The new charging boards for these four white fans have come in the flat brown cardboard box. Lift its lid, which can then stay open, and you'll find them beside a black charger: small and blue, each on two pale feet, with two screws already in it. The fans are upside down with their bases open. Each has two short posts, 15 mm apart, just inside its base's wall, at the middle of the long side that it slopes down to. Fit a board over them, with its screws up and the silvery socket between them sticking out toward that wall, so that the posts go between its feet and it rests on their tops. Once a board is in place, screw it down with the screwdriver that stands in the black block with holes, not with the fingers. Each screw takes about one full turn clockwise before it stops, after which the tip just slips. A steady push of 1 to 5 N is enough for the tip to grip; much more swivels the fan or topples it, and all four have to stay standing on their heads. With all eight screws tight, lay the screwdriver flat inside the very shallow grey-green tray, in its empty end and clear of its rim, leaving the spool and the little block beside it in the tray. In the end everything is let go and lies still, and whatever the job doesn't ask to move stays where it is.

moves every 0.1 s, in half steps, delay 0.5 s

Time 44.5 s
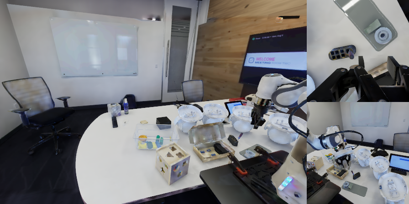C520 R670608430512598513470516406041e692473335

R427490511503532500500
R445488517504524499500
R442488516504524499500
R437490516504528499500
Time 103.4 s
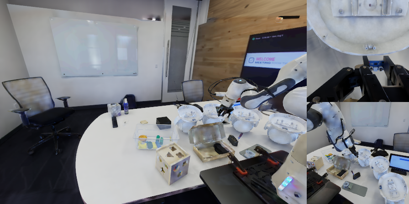C520 R644615487503591541600500494028e692493379

R500500497
hold
hold
hold
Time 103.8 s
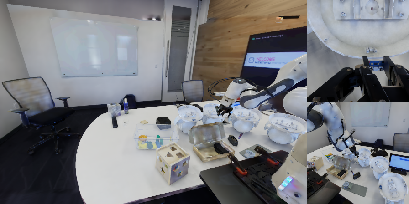C520 R644615488502591541600500495028e692494380

R501508513e501512510
R501530537500498500490e501538528
R503544548e500552540
R499542544e501548537
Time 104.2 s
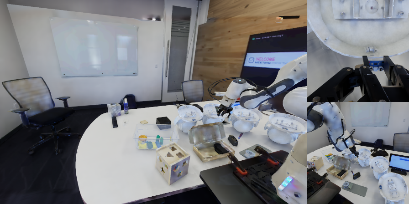C520 R644616488502591541600500494028e692494380

R494530529
R495516518
R499506511
R504502507
R502502506
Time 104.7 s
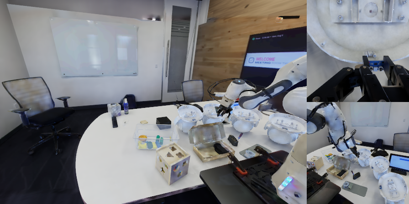C520 R645618491502591541600500495028e692496382

R501502504
hold
hold
hold
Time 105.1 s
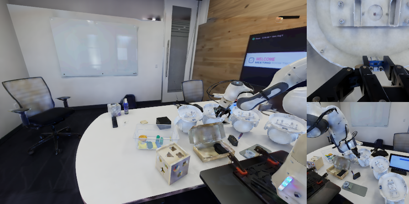C520 R644621493501591541600501495028e692500384

hold
hold
hold
hold
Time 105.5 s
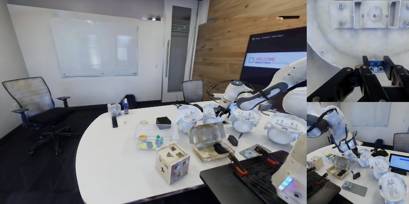C520 R644621494501591541600501495029e692500384

hold
hold
hold
hold
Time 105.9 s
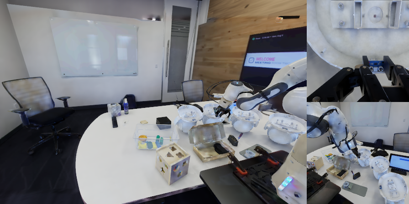C520 R644621494501591541600501496029e692500385

hold
R499502501
R499506501
R498508504
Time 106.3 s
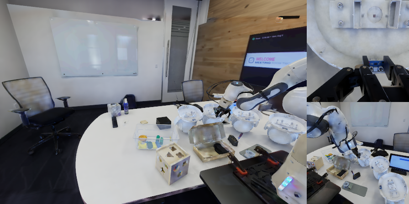C520 R644621494502591541600500496029e692501385

R498510504
R500512506
R500512506
R500510503
R500506503
R500504503
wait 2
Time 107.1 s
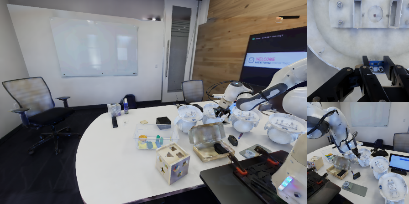C520 R644622494502591541600500496029e692502385

hold
R500500500500500500514
R500500500500500500513
R500500500500500500513
